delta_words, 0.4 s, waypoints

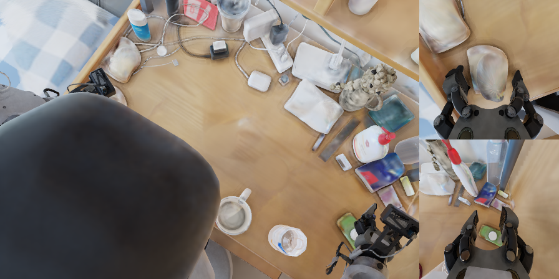R 389 924 -7, 46 52 72, 84 0 -55, 49. L -272 1047 263, 44 85 30, 54 1 -84, 98. Camera 1056, 0 99 17, 100 0 0

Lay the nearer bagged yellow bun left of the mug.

R right 0 ccw 1 open 1 L up 4 tipaway 0 close 5
